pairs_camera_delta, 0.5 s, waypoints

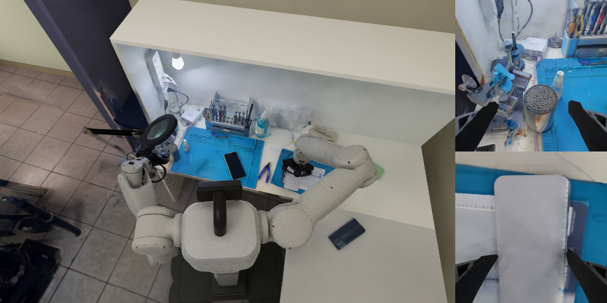R 342 118 1321, 2 53 85, -96 -22 16, 82. L -325 -9 1243, 21 -39 90, 97 23 -13, 82. Camera 1215, -2 -52 -85

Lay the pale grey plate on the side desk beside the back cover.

R: position x=+0 y=+4 z=+6 rotation rx=+0.1 ry=+0.0 rz=+0.0 grip=+1
